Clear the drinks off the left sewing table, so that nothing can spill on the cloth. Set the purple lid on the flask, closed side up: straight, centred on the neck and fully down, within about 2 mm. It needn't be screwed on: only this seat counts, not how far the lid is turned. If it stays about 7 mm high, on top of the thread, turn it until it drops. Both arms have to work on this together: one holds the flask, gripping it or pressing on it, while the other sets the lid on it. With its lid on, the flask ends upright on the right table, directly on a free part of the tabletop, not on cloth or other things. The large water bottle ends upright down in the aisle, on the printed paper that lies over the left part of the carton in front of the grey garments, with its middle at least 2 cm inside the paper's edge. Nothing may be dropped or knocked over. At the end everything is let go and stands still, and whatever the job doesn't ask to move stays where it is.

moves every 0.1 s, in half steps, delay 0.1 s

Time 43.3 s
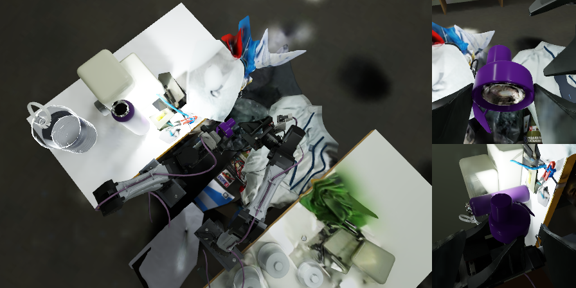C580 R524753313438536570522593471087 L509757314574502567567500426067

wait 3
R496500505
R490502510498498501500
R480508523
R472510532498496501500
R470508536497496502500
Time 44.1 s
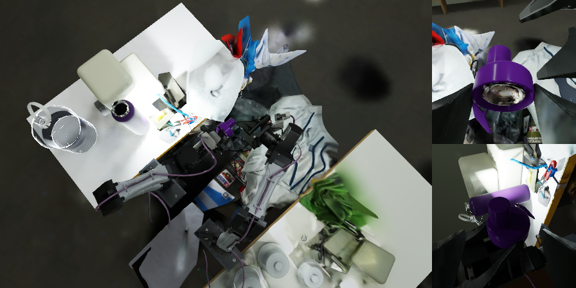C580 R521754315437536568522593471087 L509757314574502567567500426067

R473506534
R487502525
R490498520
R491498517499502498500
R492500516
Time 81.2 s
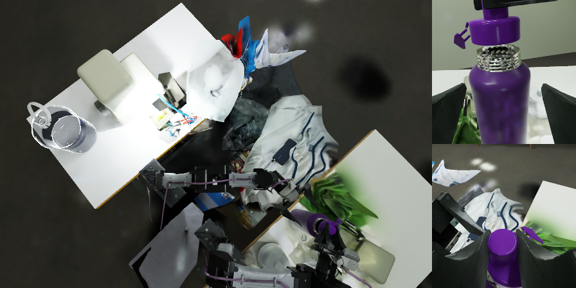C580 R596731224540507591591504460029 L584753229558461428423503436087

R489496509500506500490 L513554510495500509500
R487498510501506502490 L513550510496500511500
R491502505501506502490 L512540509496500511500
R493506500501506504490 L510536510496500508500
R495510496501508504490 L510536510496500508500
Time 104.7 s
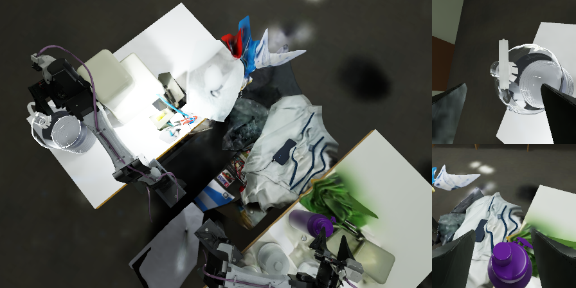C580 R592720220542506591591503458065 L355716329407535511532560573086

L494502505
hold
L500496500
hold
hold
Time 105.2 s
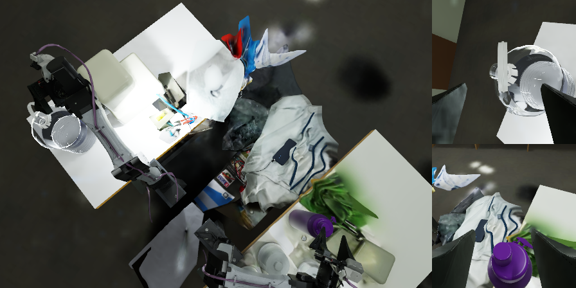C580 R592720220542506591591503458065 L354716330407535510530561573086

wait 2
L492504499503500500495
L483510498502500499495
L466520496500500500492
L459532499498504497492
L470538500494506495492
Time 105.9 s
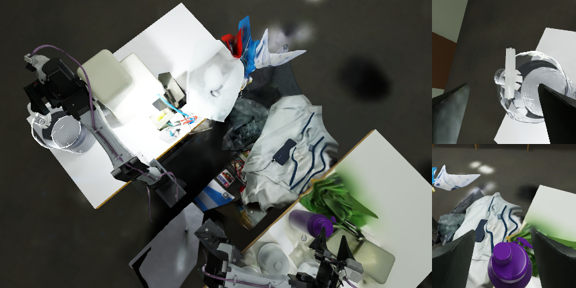C580 R592720220542506591591503458065 L350715328406532508527558577078

L474538505492508493492
L476538511492508493492
L477534510494508495492
L479536511494506495494
L483534511494506495500
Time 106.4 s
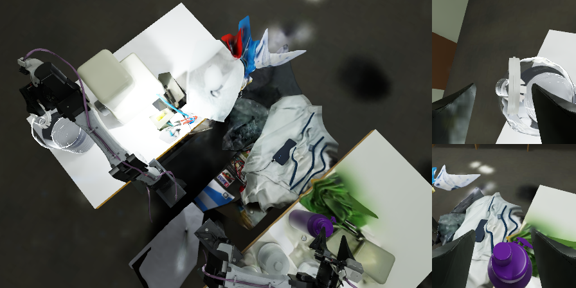C580 R592720220542506591591503458065 L344718328406532508527559576064

L483534511495506494500
L485534509495506494500
L487530510495506494500
L487530510495506494500
L487530510495506494500
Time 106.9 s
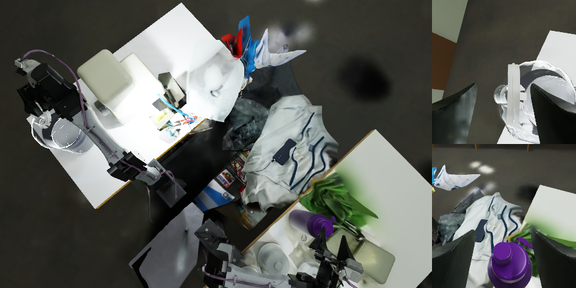C580 R592720220542506591591503458065 L341720328406533508527559576062

L489526509496506495500
L495522509496506495500
L499520508495506496500
L499522508495506496500
L499522508495506496500
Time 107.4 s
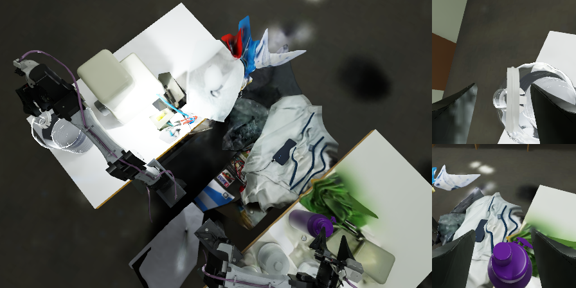C580 R592720220542506591591503458065 L339721328406533508527559576062

L500522507495506494500
L502516506496504495500
L500510503
L500508503
L500506500
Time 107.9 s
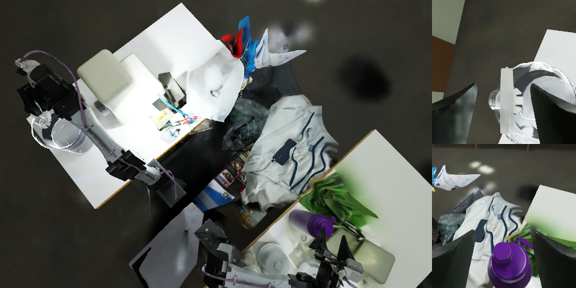C580 R592720220542506591591503458065 L339723329407534510530560575062

L500506500
hold
hold
hold
hold
L500500500500500500460
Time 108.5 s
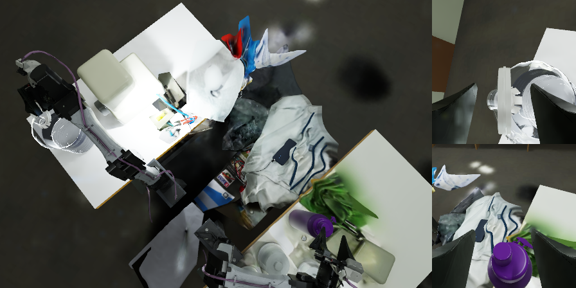C580 R592720220542506591591503458065 L339724329407535510530560574062

L500500500500500500460
L500500500500500500460
L500500500500500500478
L500498500500500500489
L500498500500500500491
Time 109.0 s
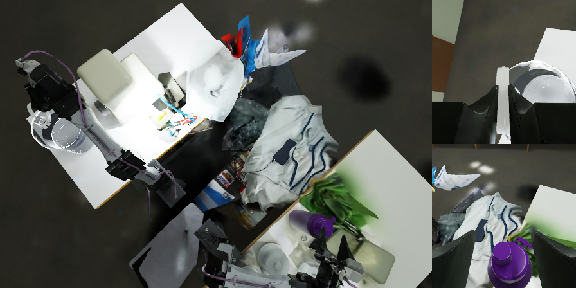C580 R592720220542506591591503458065 L339724329407535510530560574010

L500498500501500502491
L500498500501500502491
hold
hold
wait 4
L506490495503502498491
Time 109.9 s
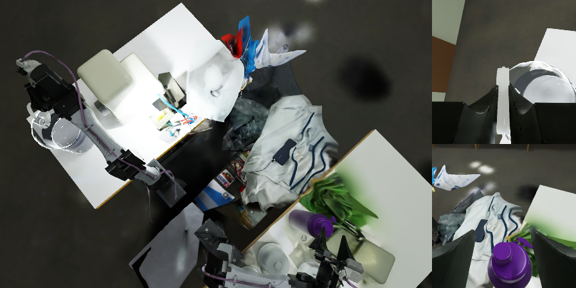C580 R592720220542506591591503458065 L339724329407535510530561574010

L512480493503506498491
L530456480515510493491
L547434466525516490491
L565412453539518488491
L575394447550518489491
L582392449551514494491
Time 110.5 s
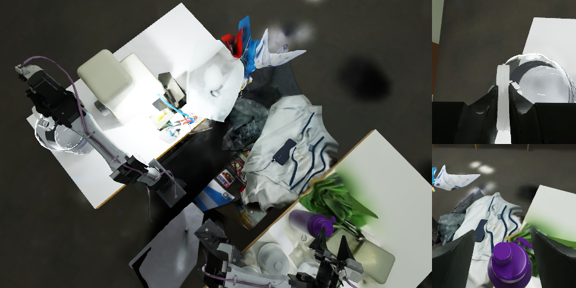C580 R592720220542506591591503458065 L347722323415548521545549574010

L587388456550512499491
L590382456548510506491
L590376453547508509491
L592376449547508512491
L592380449544508511491
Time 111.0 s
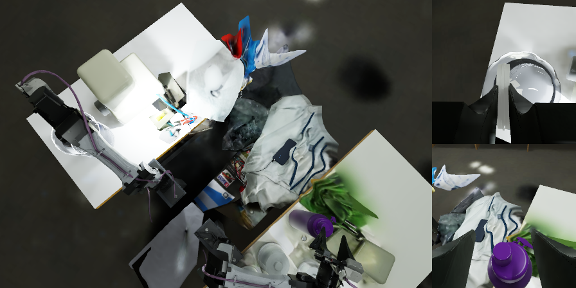C580 R592720220542506591591503458065 L361719316423555533555529578010

L569392459537504515491
L571400461535504513491
L574404458537506512491
L588404450539506508491
L574406458537506512491
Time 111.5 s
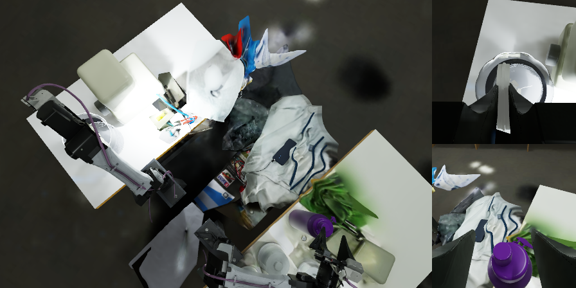C580 R592720220542506591591503458065 L374713309428556542559516579010

L578406473537512512491
L585412483537518509491
L580422489533518507491
L583430512529526511491
L584432534525536513491
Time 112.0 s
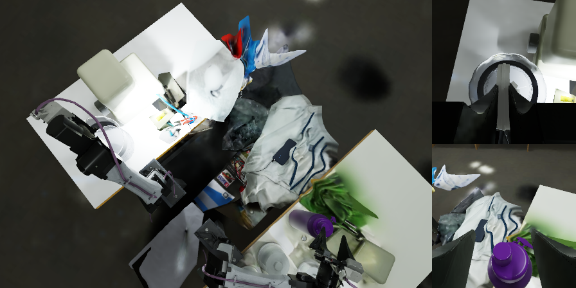C580 R592720220542506591591503458065 L387708305434554552564504576010

L571438534524532515491
L573442532523534513491
L580446535521538511491
L571446526521532511491
L574448524521534511491
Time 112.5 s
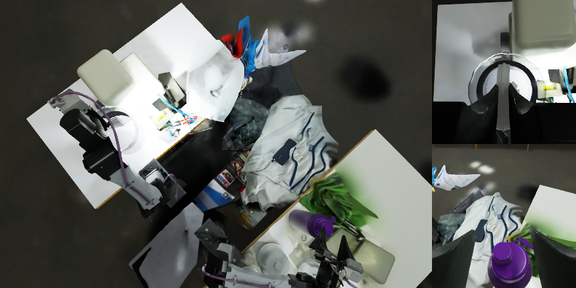C580 R592720220542506591591503458065 L399707314449553568580501559010

L582450525522538509491
L572452518522532509491
L575454515520534507491
L582456515520538507491
L573456509519532505491
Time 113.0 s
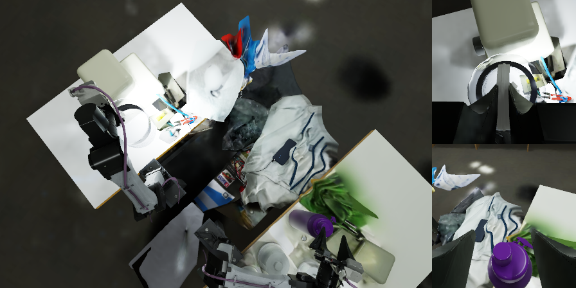C580 R592720220542506591591503458065 L413706321467552579592501539010

L576456504521534504491
L582456502521536504491
L572456498521532504491
L572454492521532501491
L580454492523536500491
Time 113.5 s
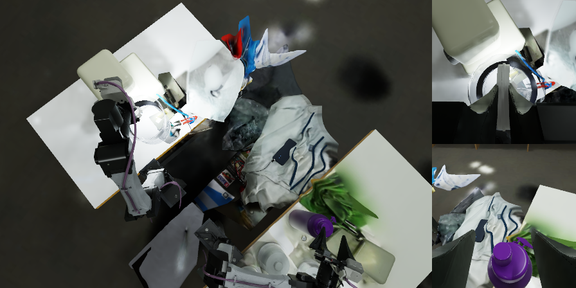C580 R592720220542506591591503458065 L428707325487552584599501515010

L568454490523530500491
L572456482522532499491
L580456479520536497491
L566456477520530497491
L565456473519532495491
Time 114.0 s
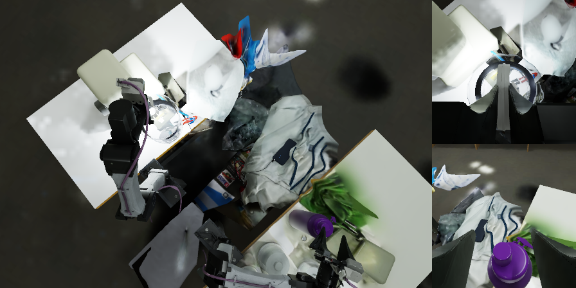C580 R592720220542506591591503458065 L445708325510552585599501488010

L574456468521536494491
L562454470521532494491
L565456463520532493491
L571454458520536493491
L558454460518530491491
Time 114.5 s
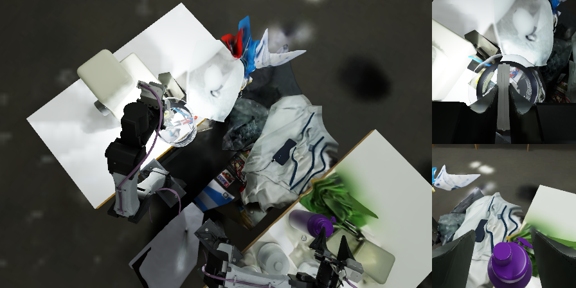C580 R592720220542506591591503458065 L460708321531552580593501464010

L553456457520530490491
L559456449519536488491
L550456454519530488491
L549454449516532488491
L553456441516536488491
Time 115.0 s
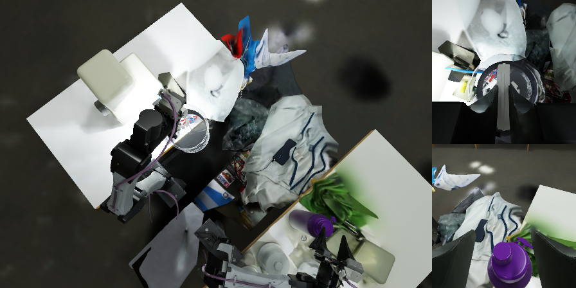C580 R592720220542506591591503458065 L471709316546552572584500446010

L544454449516530488491
L541466445515532486491
L545476440513534485491
L540476444513532485491
L536486445513530485491
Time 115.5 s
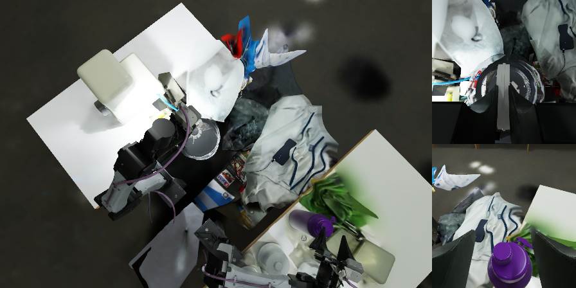C580 R592720220542506591591503458065 L482711306562552559569500428010

L537496446512530483491
L539506442512530483491
L524492456511522484491
L521492456509520483491
L526494452509524483491
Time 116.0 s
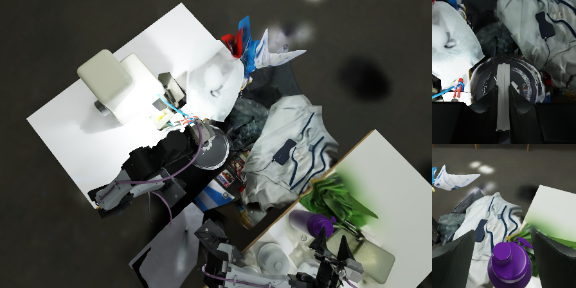C580 R592720220542506591591503458065 L491721298572552546553500415010

L532502443508528481491
L520488457508520481491
L517490454507522482491
L523492447507524480491
L528498438507530480491
